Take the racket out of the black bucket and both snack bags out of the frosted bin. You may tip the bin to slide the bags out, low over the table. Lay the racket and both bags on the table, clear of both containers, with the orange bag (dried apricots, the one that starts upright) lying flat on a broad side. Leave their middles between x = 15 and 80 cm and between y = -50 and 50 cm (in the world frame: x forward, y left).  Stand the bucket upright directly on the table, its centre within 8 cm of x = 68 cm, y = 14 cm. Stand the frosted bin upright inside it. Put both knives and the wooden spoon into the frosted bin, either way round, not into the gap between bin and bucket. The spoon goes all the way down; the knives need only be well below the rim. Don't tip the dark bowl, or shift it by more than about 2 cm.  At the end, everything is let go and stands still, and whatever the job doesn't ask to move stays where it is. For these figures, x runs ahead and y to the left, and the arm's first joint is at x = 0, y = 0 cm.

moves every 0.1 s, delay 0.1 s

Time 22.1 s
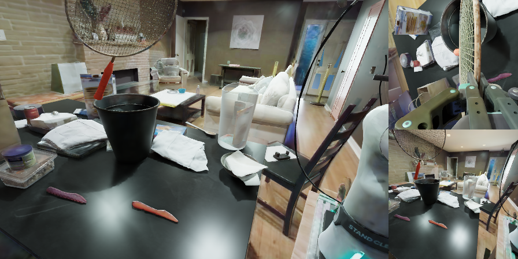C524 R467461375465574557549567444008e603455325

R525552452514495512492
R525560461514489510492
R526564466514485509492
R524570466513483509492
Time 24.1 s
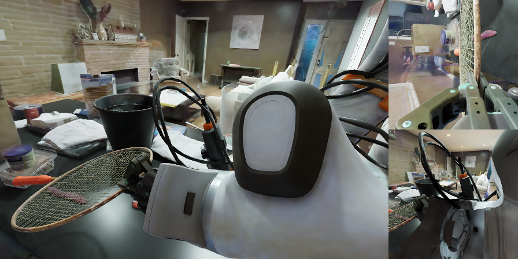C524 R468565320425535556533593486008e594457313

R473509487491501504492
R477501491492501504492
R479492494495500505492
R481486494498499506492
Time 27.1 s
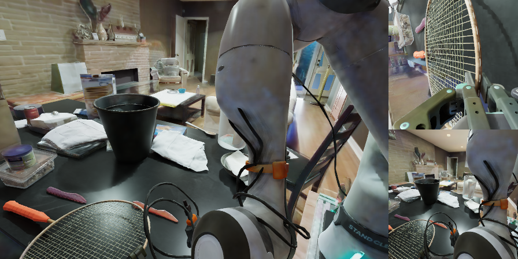C524 R467616313431551550541586469015e544486346

R506538494495500491485
R505529495496500492490
R505521495496500493490
R505516495497499494490
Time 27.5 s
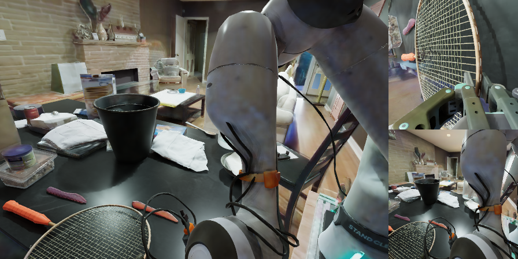C524 R467622313432554550543584467016e541490347

R505515496497499494490
R506515496497499494490
R505513496498499495490
R505509497499499496490
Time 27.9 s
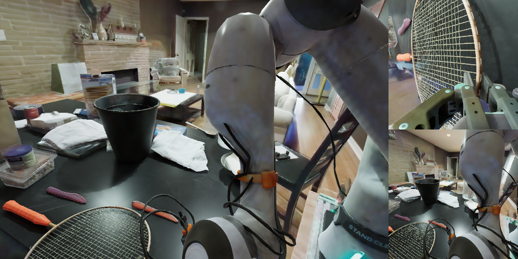C524 R468624313434557548545582465017e541491348

R504506497500499497490
R503503498
R502500499
hold
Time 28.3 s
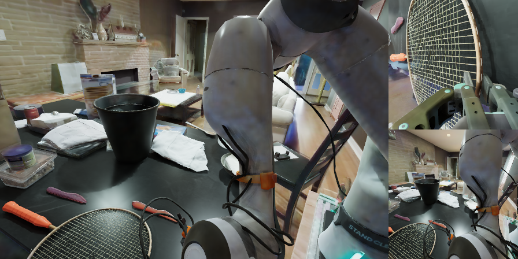C524 R469626312434559547547581465017e540492348

hold
hold
hold
hold
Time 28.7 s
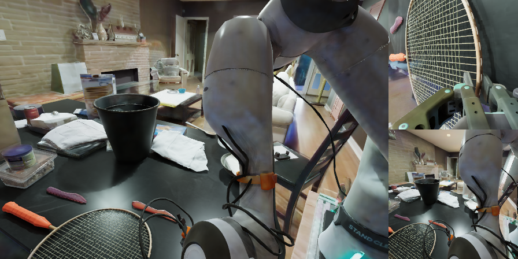C524 R469626312435559547548581465017e540492348

hold
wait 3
R500498501500501500535
R500498501500501500535
R500498501500500500534
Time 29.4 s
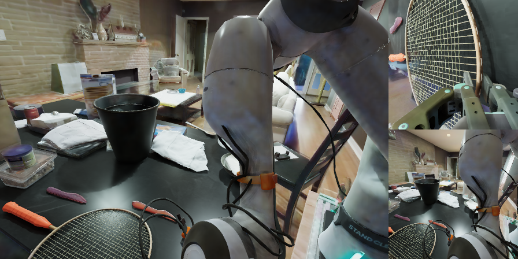C524 R470627311436560548549580464027e540491347

R496495501501500502525
R499498500500500501516
R501502499500500501506
R503504499
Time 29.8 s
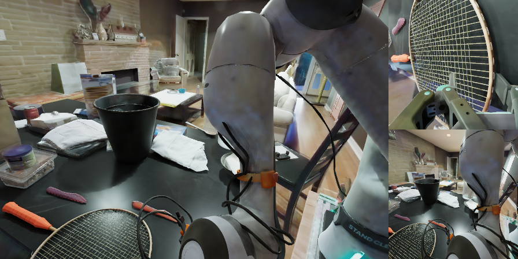C524 R468625312435559548548581465052e541490347

R502504499
R502504499
R502504499
R502504499
R502504499
R502504499
R502504500
R502504500
R511496493
R521489487
R525473500497500499500
R523458518495501498500
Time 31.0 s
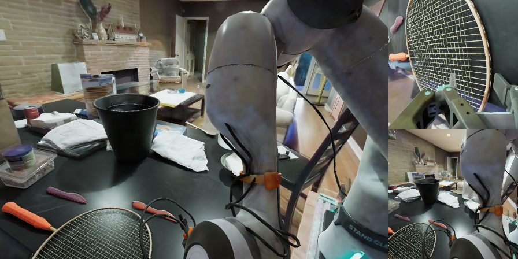C524 R472625308436561547550579465051e543488348

R514442544493502497500
R506430565493502497500
R503425575495501497500
R505427576498501497500
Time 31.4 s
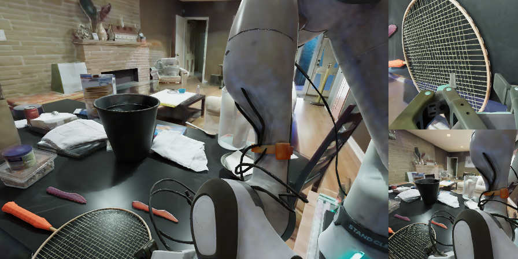C524 R475614318442571539554570452051e557476351

R507431570499500498500
R508435563500500498500
R508436561501500497500
R508437562501500497500
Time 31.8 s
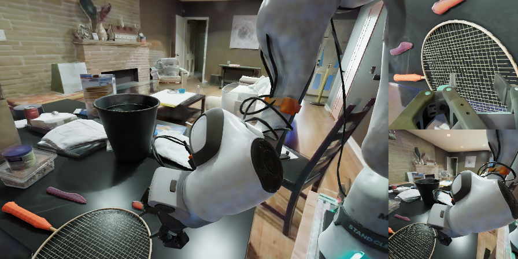C524 R476599335446578532557561445051e577462344

R506442558502501497500
R505448555503501498500
R504455549503501498500
R503461545503500498500
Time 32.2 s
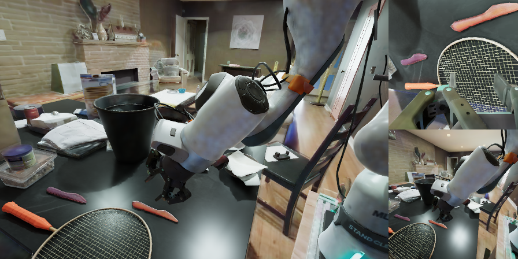C524 R476586349450582528559556442051e586457332

R503466543502500497500
R503473532503499498500
R503474530502499498500
R501472530502499498500
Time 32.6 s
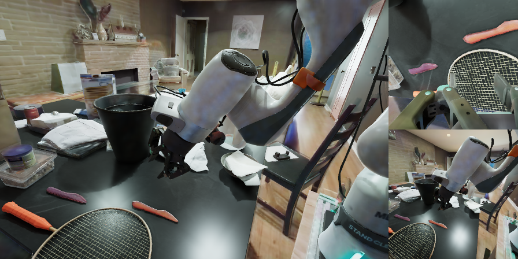C524 R476580359453584527560552439051e590456328

R499469535501499497500
R495464549500500495500
R492459559499500493500
R484456570498500491500
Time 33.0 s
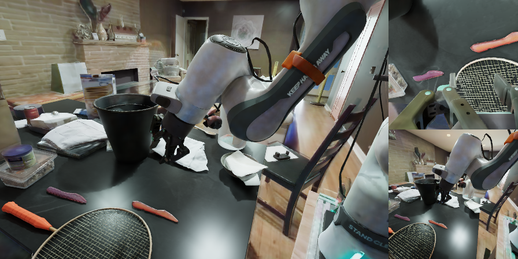C524 R476574372458587525561547436051e592456330

R476454577497500490500
R468460580496500489500
R461467581495501489500
R457475579495501489500
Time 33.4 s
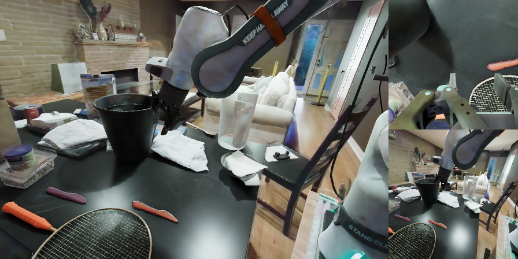C524 R472562395469592523563538433051e589457336

R455479578495501490500
R456480575495501490500
R458480573495501491500
R463480563496501493500
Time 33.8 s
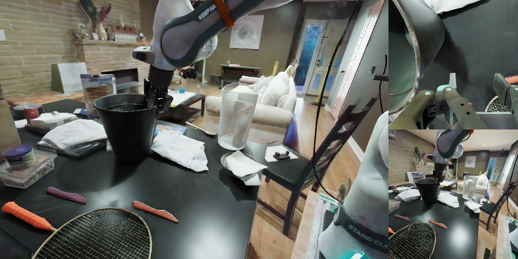C524 R464559416480596519565528429051e577462347

R467480554497500494500
R476483536498500497500
R482484522
R489485512
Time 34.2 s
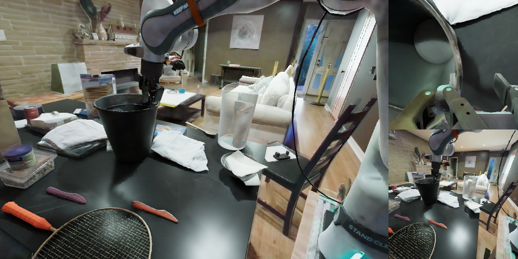C524 R457558428485597517565522427051e568469355

R494484506
R497483504
R498483503
R498486503
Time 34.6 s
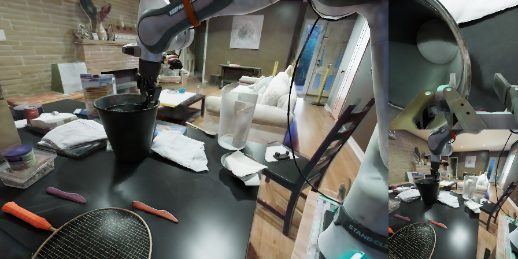C524 R456556429485597517565522428051e567470357

R499491501
R500496500
hold
R502501499
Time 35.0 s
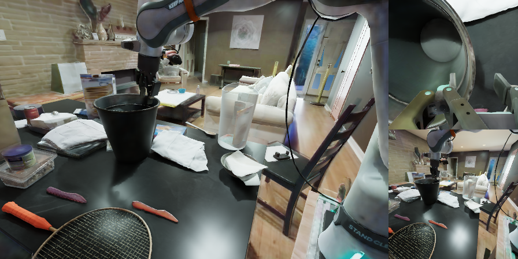C524 R455554430485597517566523428051e567470357

R502501500
R502501500
hold
hold
R501501498
R501501498
R501501498
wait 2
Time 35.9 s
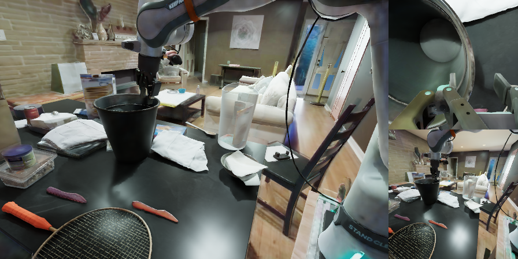C524 R456554430485597516566522428051e567470357

hold
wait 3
R497515501
R494531502
R492544505
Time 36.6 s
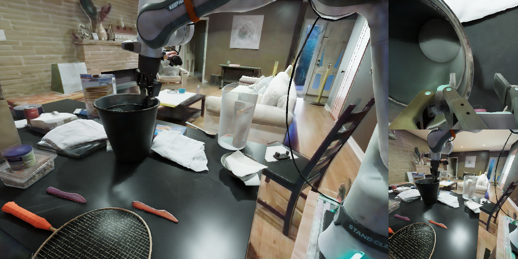C524 R456556429485598516566522428051e566471357

R489552509
R489541510
R491526509
R492511508
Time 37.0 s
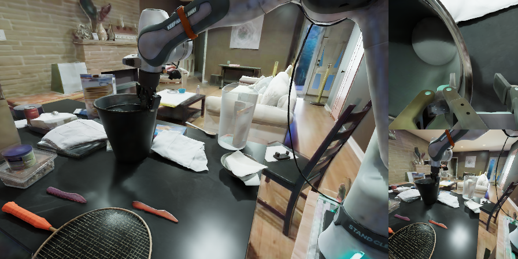C524 R455569430485598514566521428051e564473359

R494502507
R494499506
R494499506
R495500506
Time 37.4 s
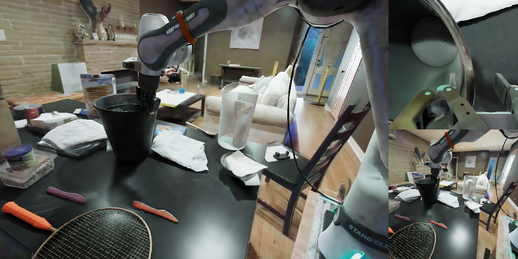C524 R454569430484598515566521428051e563474360

R496501505
R496502504
R497503503
R497503502
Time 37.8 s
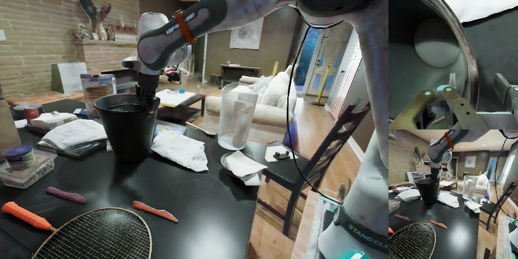C524 R454569431484597516566522428051e563474360

R498502500
hold
hold
hold
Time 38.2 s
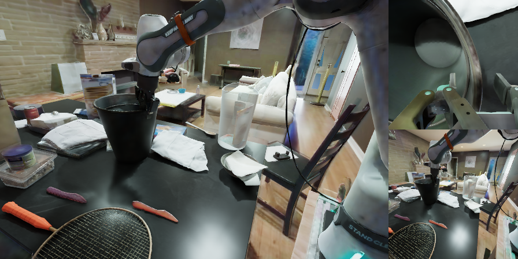C524 R453570431485597516566522428051e562475361

hold
hold
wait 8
R501499499500499499460
R501499499500499499460
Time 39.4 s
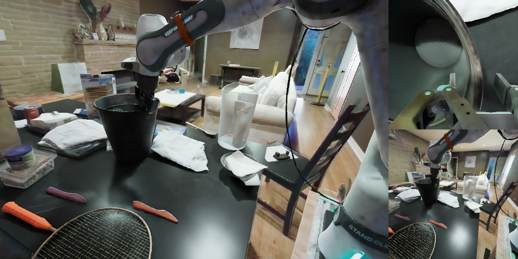C524 R453570431485597516566523428049e562475360

R501499500500500499460
R501499500499500499461
R502499500499500500471
R501499500499500500481
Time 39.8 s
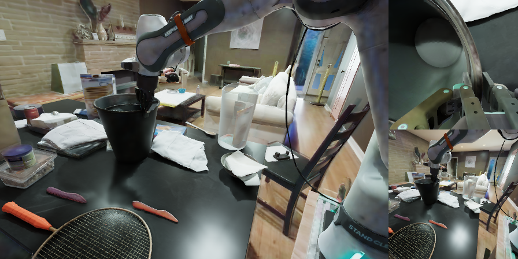C524 R453569431485597517566523428010e562475360

R501500499499500500490
R500499499499500500495
R500499499499500500495
R500500499499500500495
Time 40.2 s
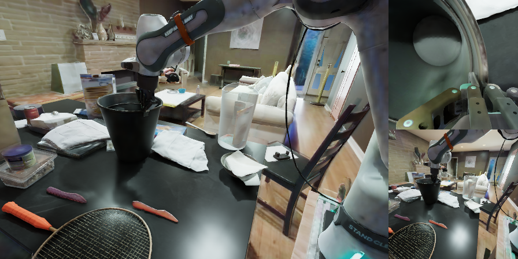C524 R453569431485598516566522428005e562475360

hold
hold
hold
hold
R500500500
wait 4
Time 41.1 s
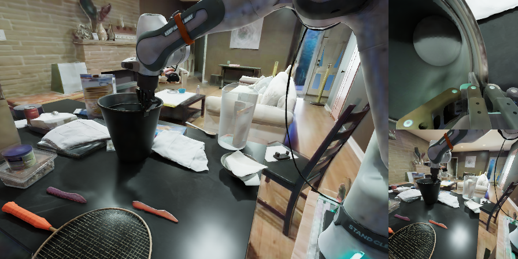C524 R454569432485598516566522428005e562475360

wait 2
R498491493
R496482488
R493478470
R491476455
R498479443
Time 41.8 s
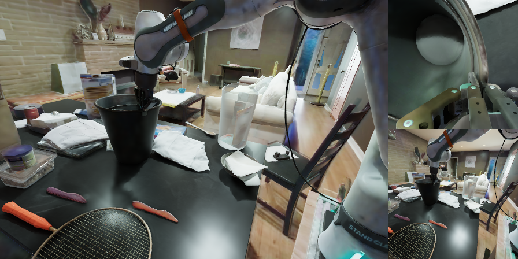C524 R451567426486598514567520429005e563474358

R507482437
R528487440503502501495
R545490447504502501495
R558492455504503502495
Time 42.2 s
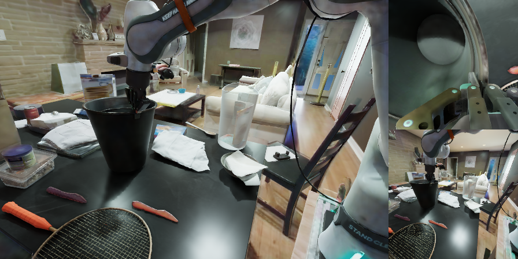C524 R453564407486598512568518429005e568468351

R565493459505503502495
R559496465504503503495
R551499469504503503495
R535505479503502504495
